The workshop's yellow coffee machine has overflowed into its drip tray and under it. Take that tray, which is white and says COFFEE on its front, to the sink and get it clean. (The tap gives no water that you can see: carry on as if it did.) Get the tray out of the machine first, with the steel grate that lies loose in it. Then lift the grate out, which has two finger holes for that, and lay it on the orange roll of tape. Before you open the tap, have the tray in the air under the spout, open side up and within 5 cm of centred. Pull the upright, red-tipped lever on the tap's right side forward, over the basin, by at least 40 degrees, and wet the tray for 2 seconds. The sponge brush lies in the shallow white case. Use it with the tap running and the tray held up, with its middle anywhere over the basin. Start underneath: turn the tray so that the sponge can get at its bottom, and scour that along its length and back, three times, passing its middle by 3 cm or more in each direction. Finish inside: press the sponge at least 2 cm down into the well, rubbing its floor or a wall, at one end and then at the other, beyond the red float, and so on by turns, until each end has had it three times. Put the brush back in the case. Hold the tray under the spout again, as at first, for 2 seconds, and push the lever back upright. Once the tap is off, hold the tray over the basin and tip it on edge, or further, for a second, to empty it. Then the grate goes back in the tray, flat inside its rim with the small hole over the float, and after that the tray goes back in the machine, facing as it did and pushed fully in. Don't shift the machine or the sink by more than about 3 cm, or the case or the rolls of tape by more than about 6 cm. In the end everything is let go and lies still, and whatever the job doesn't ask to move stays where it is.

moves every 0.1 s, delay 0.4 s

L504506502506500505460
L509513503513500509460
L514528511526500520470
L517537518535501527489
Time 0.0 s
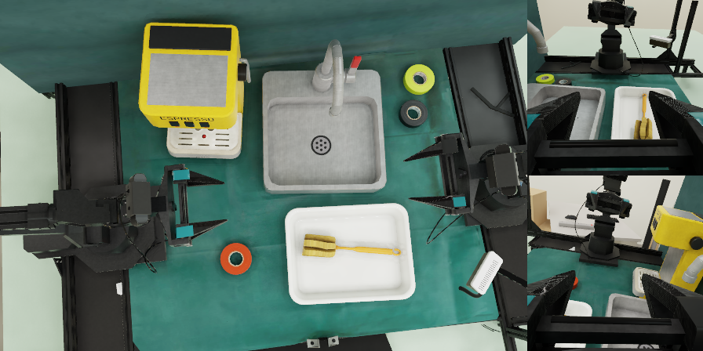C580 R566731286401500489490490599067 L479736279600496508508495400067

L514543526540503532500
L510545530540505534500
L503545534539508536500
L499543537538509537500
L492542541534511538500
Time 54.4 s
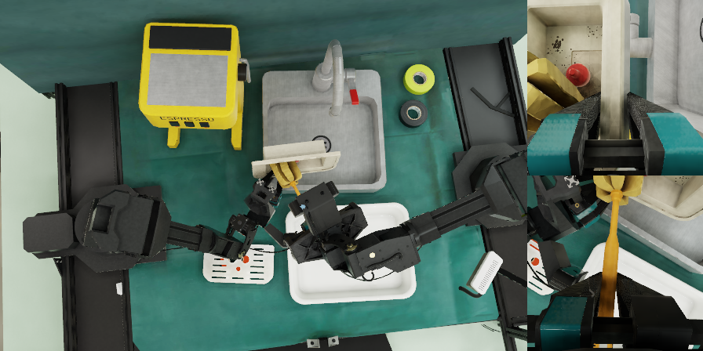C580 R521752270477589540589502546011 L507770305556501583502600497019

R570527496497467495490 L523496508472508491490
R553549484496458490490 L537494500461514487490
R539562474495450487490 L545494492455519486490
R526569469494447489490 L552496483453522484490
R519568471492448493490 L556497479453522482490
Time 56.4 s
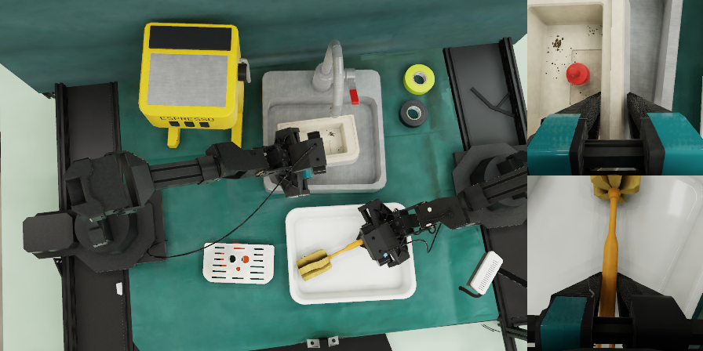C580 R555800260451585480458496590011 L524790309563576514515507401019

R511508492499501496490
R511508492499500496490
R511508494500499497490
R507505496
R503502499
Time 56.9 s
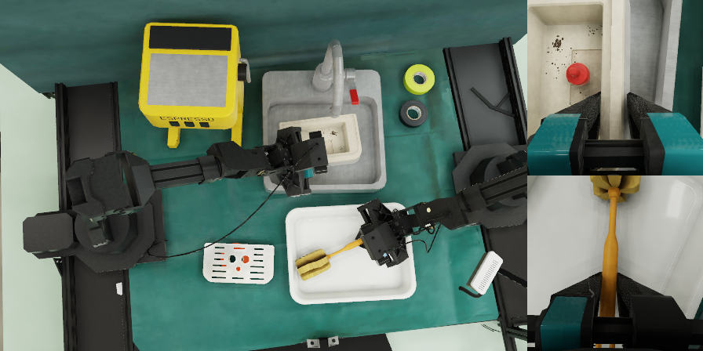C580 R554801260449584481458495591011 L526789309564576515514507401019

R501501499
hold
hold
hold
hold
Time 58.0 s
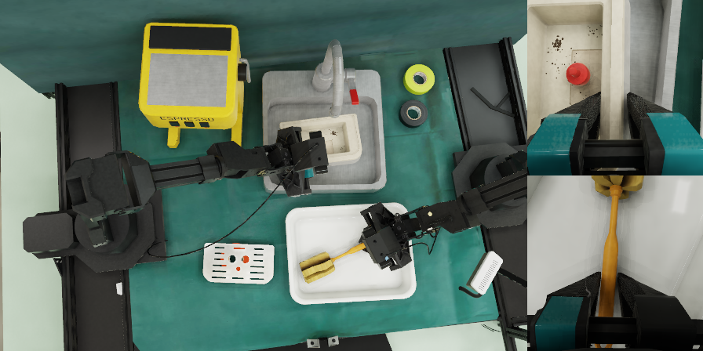C580 R557803258452585480458498591023 L526789309564576515514507401019

R504450526500502513500
R511454550503503518500
R506458575506509526500
R499460587508513532500
R494463594513518532500
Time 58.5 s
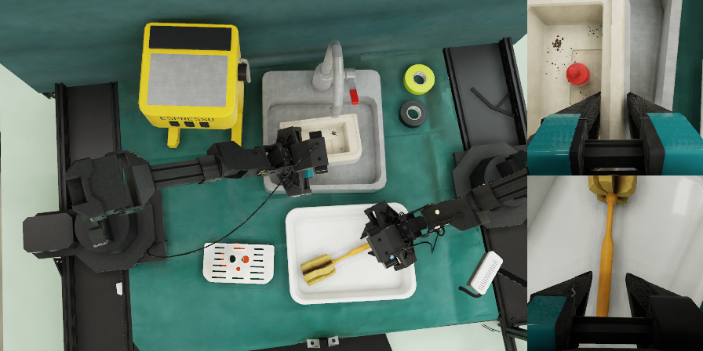C580 R558795259450584479458498591033 L526789309564576515514507401019

R493467596517520530500
R493474600519523524500
R493478604522523520500
R494486602525521514500
R495491599526519511500
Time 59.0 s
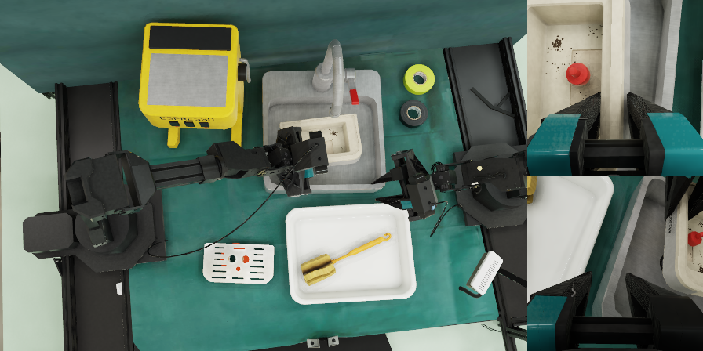C580 R561780287422562494473475593033 L526789309564576515514507401019

R495487572519513510500
R498484547513509509500
R498486522507504506500
R498491512504502503500
R498495507
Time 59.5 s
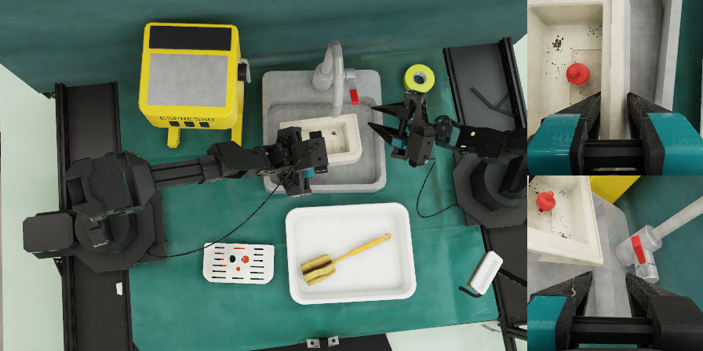C580 R558774330413533537512441580033 L526789309564576515514507401019

R498495507
R498495506
R499495507
R499496505
R500498504
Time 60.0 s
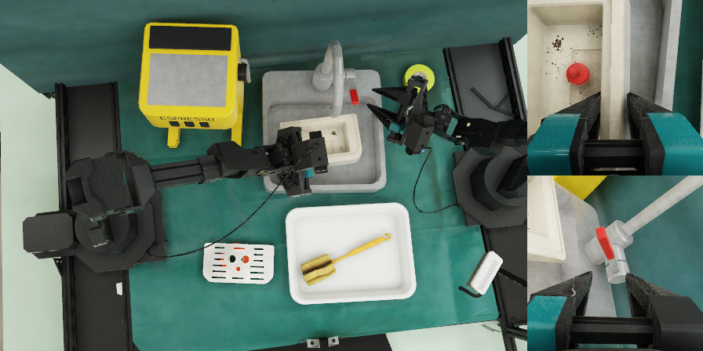C580 R558772340414524545520434572033 L526789309564576515514507401019

hold
hold
hold
hold
R495501501
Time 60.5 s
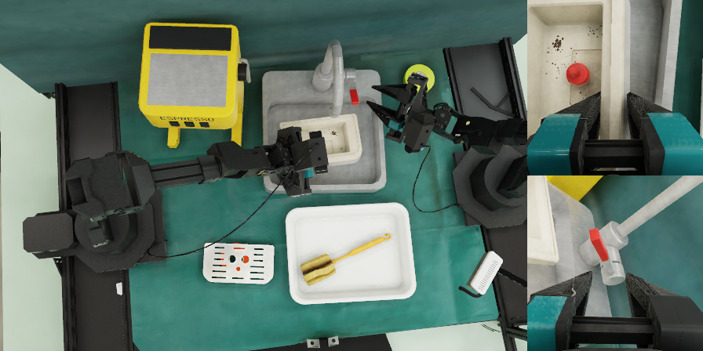C580 R557771341414522546522434572033 L526789309564576515514507401019

R490501502
R480502501501500500500
R470502497503500500500
R469498493502498502491
R472493492500498503491
R481482499490497504494
R487474502480496505500
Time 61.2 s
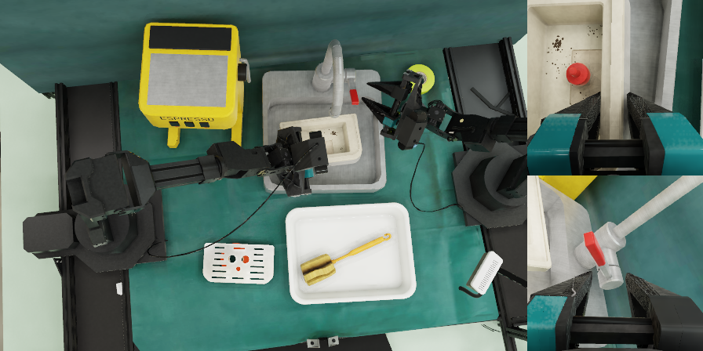C580 R553771344415522548523432570033 L526789309564576515514507401019

R496475511475497502500
R503481519475499498500
R506487522478500496500
R507490524481501496500
R507492528482502496500
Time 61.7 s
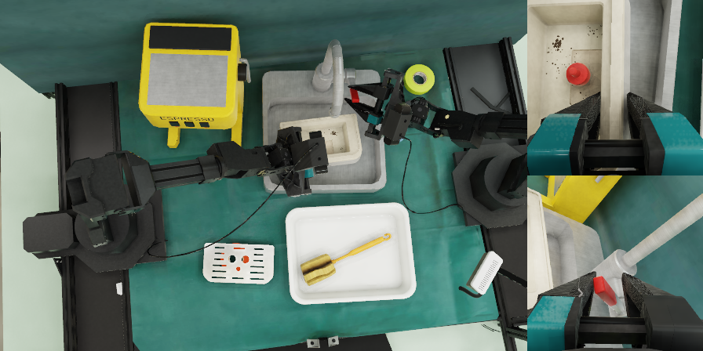C580 R544768342412526541522447582025 L526789309564576515514507401019

R506492531482502497500
R506497533483502497500
R506501534484501496500
R506502529490501497500
R507500522497500499500
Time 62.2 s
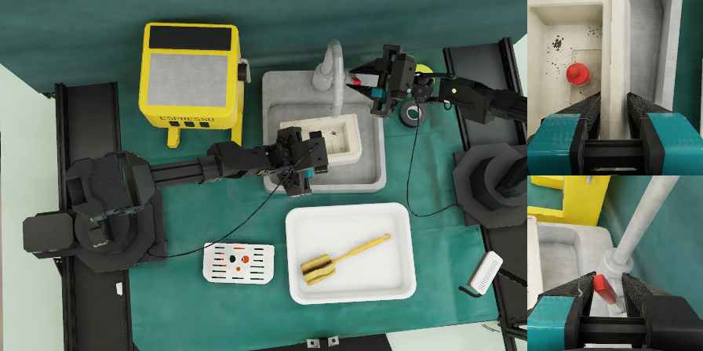C580 R544763349413541528521480596025 L526789309564576515514507401019

R505499514
R504499510
R505498510501503500500
R504498509501503500500
R504498509501503500500
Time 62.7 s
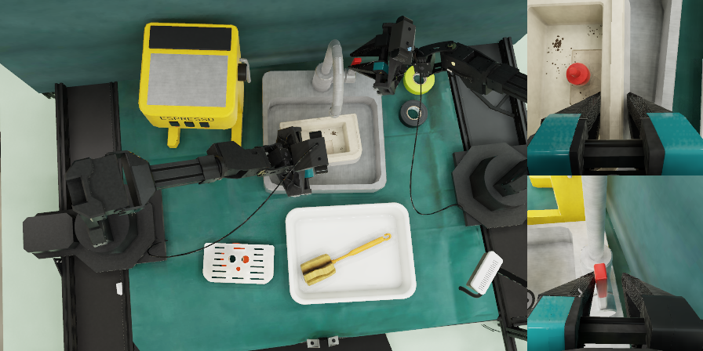C580 R545762359414548517520501598025 L526789309564576515514507401019

R504498509501503500500
R505498508501503500500
R504498507
R504498507
R504498507
R504498507
R504498507
R504498507
R504498507
R504498507
R504498507
R504498507
R504498507
R504498507
R504497502501502500517 L504496493502504497490
R505496498500503500517 L510490487504508494490
R509496491500501500510 L519479480511512487490
R513496484 L525468474517514481490
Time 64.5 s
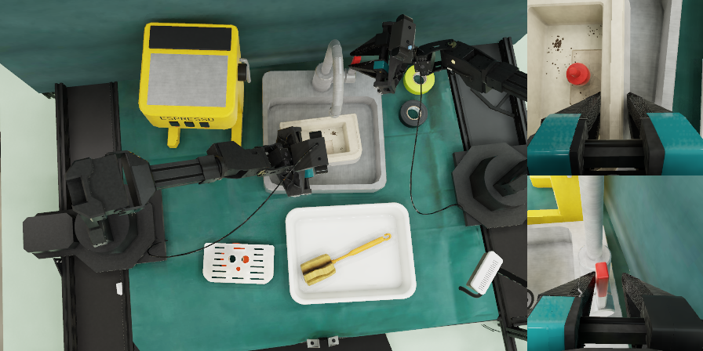C580 R546763360414548517520501598025 L526789309564576515514507401019

R525495483501498501500 L520464479523513480490
R518495485 L510473487517505489490
R522494484502497502500 L503476495520501492490
R506481469506494506500 L492480503524494499490
R493466457510492512500 L482483507530490504490
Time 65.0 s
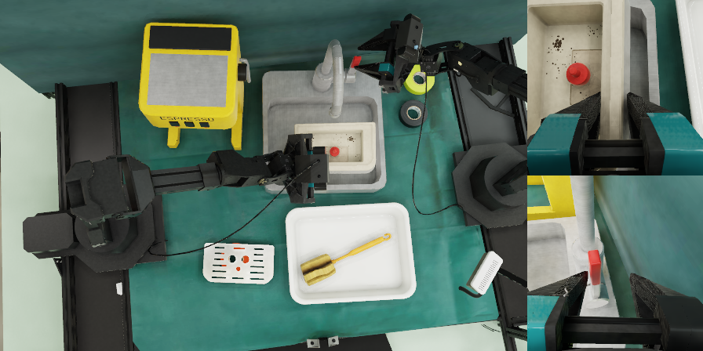C580 R551762361415549521525500597042 L534782304577562515501522403019

R479457441511490516500 L463496508531488516490
R472455429511489517500 L449508508529486526490
R477457422509489517500 L442518515529489530490
R484459419507490517500 L443519521532493531490
R496464419504490516500 L457505529540500523490
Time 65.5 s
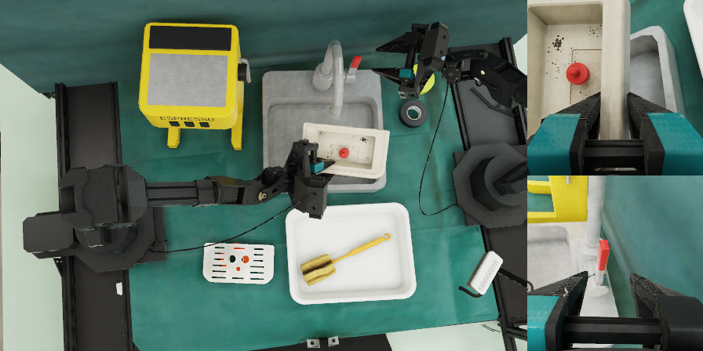C580 R557754355411539525523492597042 L534773305581549534499558419019

R505469417501489515500 L471493533547507517490
R516477418498488513500 L487485520550516511490
R523485418495486511500 L496480508550521508490
R530496422492484507500 L502479496541521503490
R534506425491482503500 L505480488532519499490
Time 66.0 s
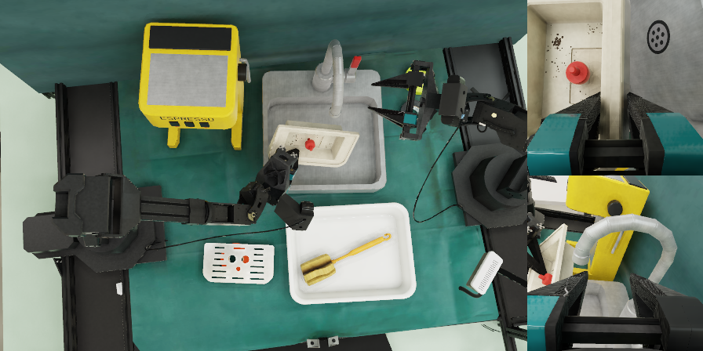C580 R551734325402511518516480597042 L514774314556545570477589461019

R527512441492483499500 L503488490518512498490
R517515454493485497500 L500497494508506499490
R508513474496491497500 L497503498
R503509483499494498500 L496505500
R501508489500496498500 L496506501
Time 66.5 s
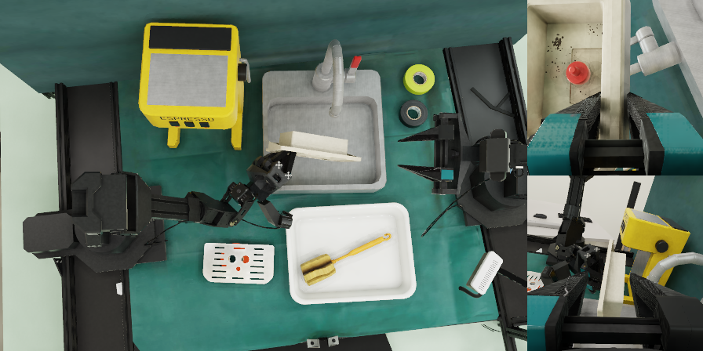C580 R563728295400497500500486599042 L515762314573502569471591528019

R500507490500496498500 L496506501
R500506490500496499500 L496507501
R500506490500496499500 L495507501
R500505492 L497504500
R500503495 L498503500
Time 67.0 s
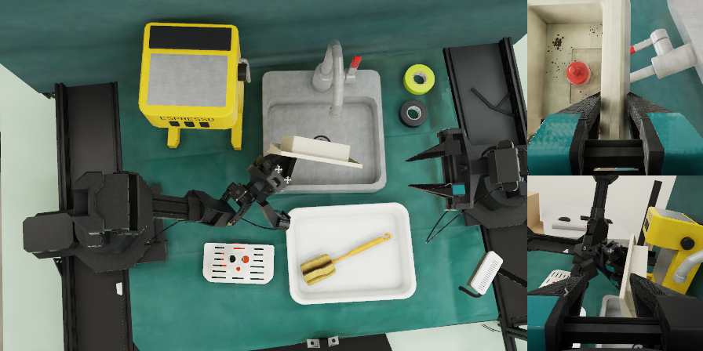C580 R566729289400499493493491599042 L515761313575498566473590534019

R500502497
hold
hold
hold
hold
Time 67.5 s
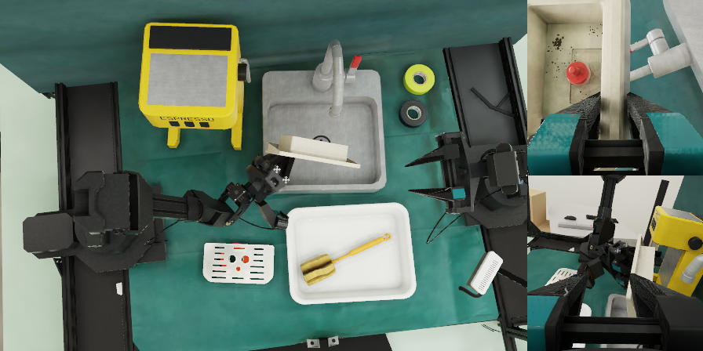C580 R566731286401499490490491599042 L515762313575499566473590533019

L501494492495504496490
L502489484489508492490
L504482465476518486490
L507478446466526483490
L502482430460530486490
L496486424457531491490
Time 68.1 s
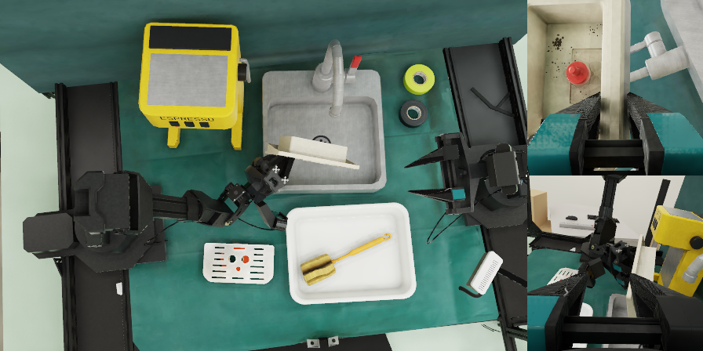C580 R566731286401500489489491599042 L514763312576500564475592530019

L483494423455529498490
L473500424455527504490
L461509430457522511490
L453516436460518516490
L443524449464511521490
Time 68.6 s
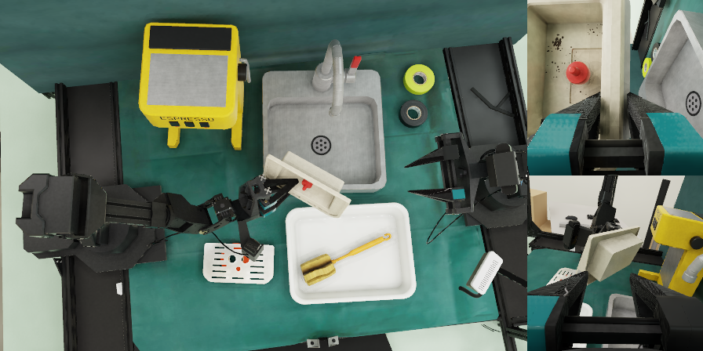C580 R566731286401500489489491599042 L514758289595511528497597475019

L438529459467507525490
L434536474472499527490
L433540487478494528490
L434545502481485528490
L439544511484481527490
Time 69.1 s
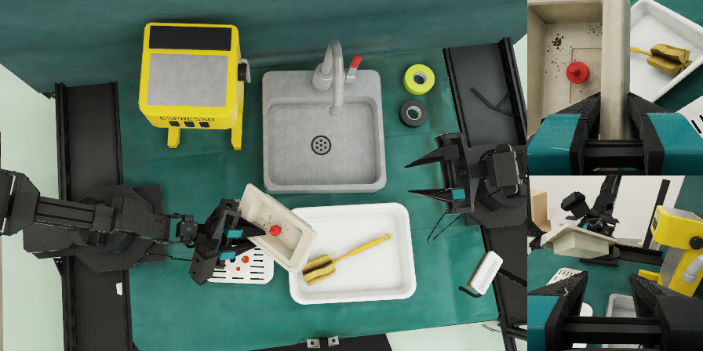C580 R566731286401500489489491599042 L495765262593534486468555423019

L460531512493485518490
L464534522501483516490
L460540532503477518490
L466544532506481516490
L478542525508488512490
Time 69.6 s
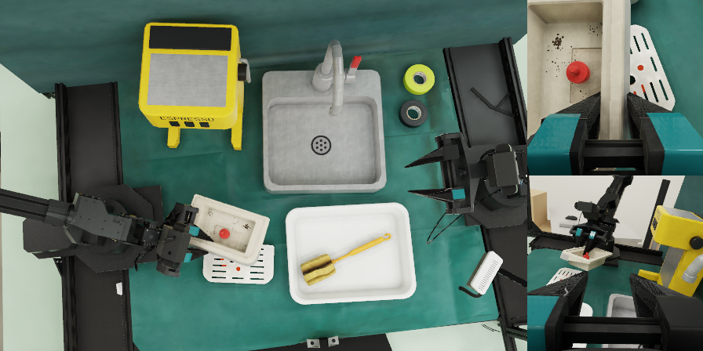C580 R566731286401500489489491599042 L468782260578560483471510405019

L491532511506497507490
L498524500504504503490
L500516496504507501490
L500512496504507501490
L500507498505507501490
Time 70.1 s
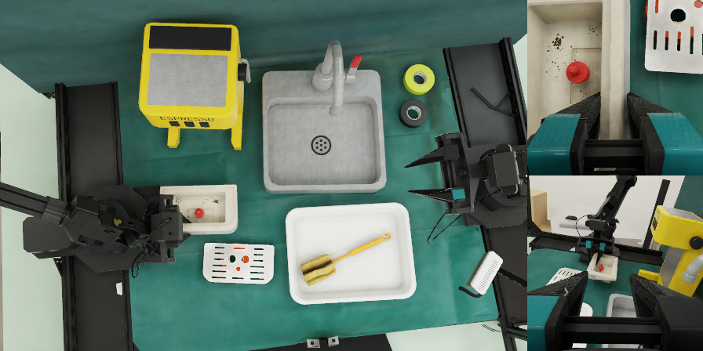C580 R566731286401500489489491599042 L452799271565576505505503400019

L500503500505505501490
L499503501504503501490
L499503502503502501490
L499502503503502502490
L499502503503501502490
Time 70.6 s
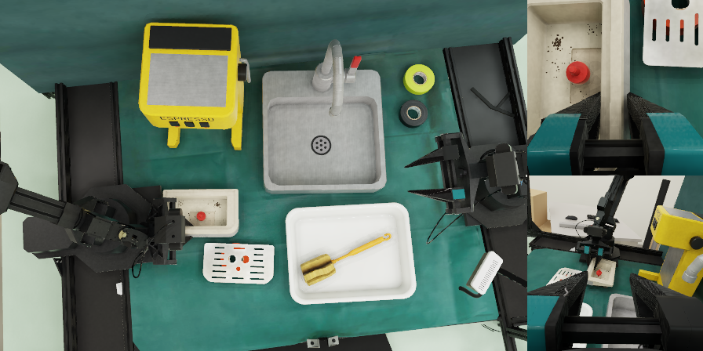C580 R566731286401500489489491599042 L453804270565576503502503400019

L499501503
hold
hold
hold
hold
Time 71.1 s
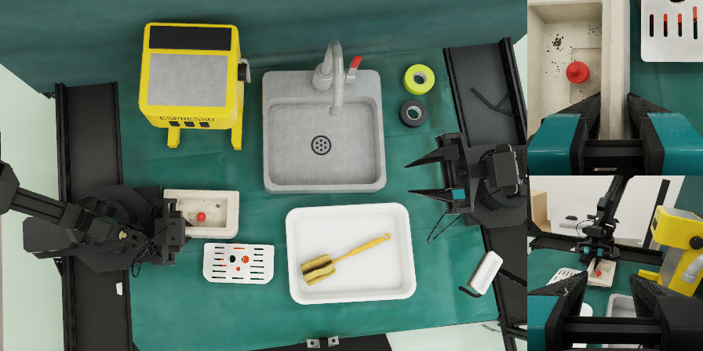C580 R566731286401500489489491599042 L452805270564577503499505400019

L501500500500500500514
L501500499500500500514
L502498499499500499511
L503496499499500498500
L508488498498500494500
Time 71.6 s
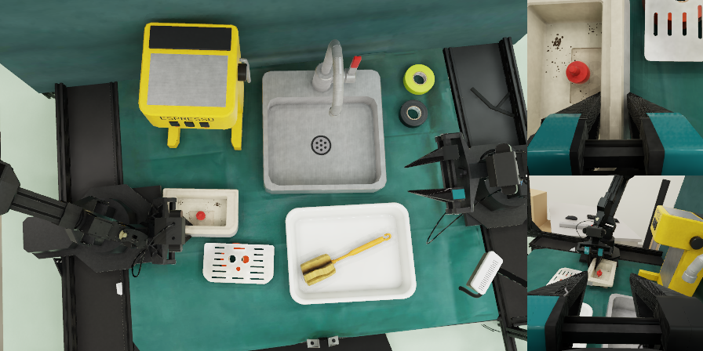C580 R566731286401500489489491599042 L452805270564577504500506400019

L512482498497499490500
L511479498497499492500
L507479499499499495500
L507476499500500498500
L508474497501502500500
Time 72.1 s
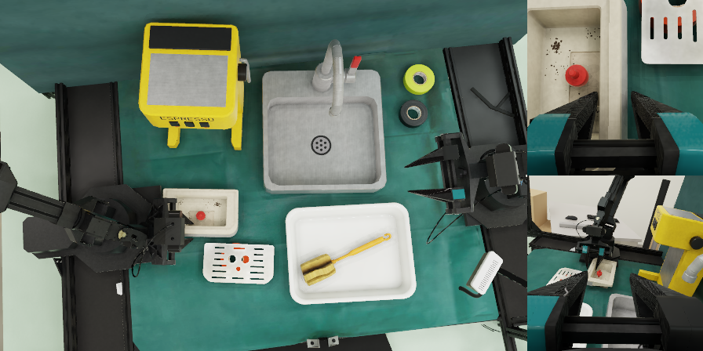C580 R566731286401500489489491599042 L453804270565576503499505400032

L517472495510510506494
L524472496519518511494
L530477494524526516500
L533482492525530520500
L534489487522534522500
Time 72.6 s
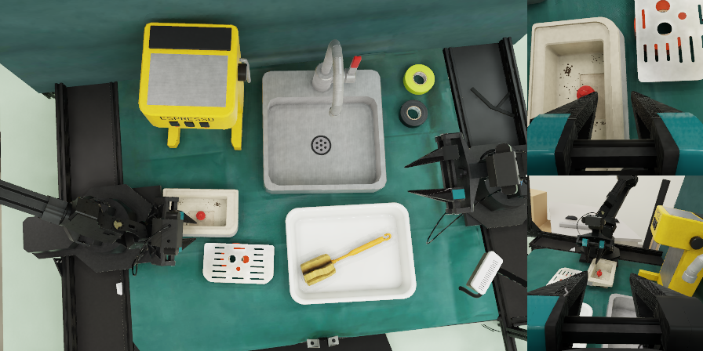C580 R566731286401500489489491599042 L457794269569572503492511401031

L534495483519537524500
L533503479513539525500
L532508477509541525500
L529516475504541524500
L528521473500540524500
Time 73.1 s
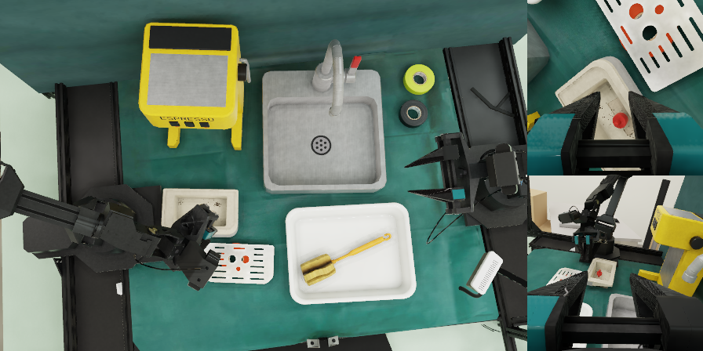C580 R566731286401500489489491599042 L470786266547588506439537430026

L518523480497528517500
L508524488496517512500
L505516495497507504500
L507509499498502499500
L508501500499499496500
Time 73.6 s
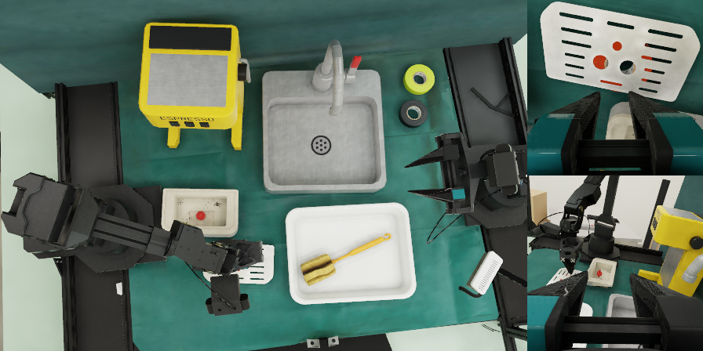C580 R566731286401500489489491599042 L482794255509600500401508492026

L506498501499499496500
L504496501499499497500
L503496502
L502496502
L502496502
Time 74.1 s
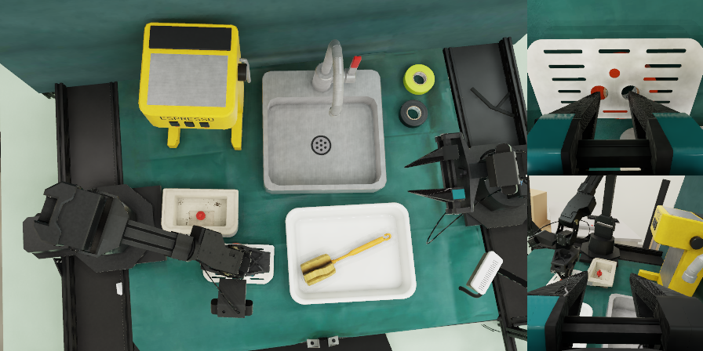C580 R566731286401500489489491599042 L484802252501600497400501504026

L502497502
L502496501
L501497500
hold
hold
